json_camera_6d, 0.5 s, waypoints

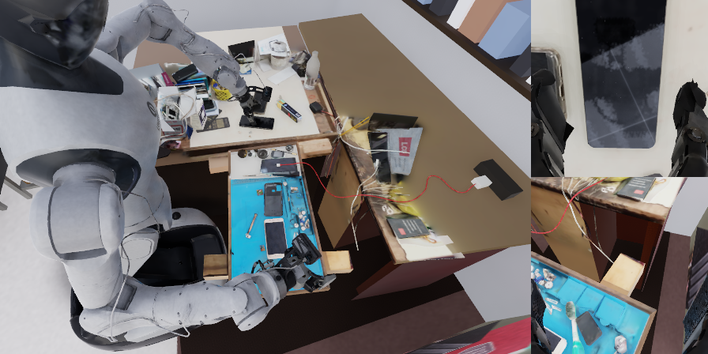R 150 220 735, 81 -26 53, 53 70 -48, 120. L -45 -286 1268, 42 54 73, -13 83 -54, 87. Camera 927, 0 -56 -83
{"right": {"position": [0.150, 0.220, 0.735], "rotation": [0.247, -0.666, -0.704, 0.530, 0.701, -0.478], "gripper": 0.120}, "left": {"position": [-0.045, -0.286, 1.268], "rotation": [0.897, -0.135, -0.420, -0.129, 0.830, -0.542], "gripper": 0.087}}

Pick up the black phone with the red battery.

{"right": {"position": [0.150, 0.220, 0.735], "rotation": [0.247, -0.666, -0.704, 0.530, 0.701, -0.478], "gripper": 0.120}, "left": {"position": [-0.047, -0.264, 1.298], "rotation": [0.899, -0.133, -0.418, -0.130, 0.830, -0.543], "gripper": 0.088}}
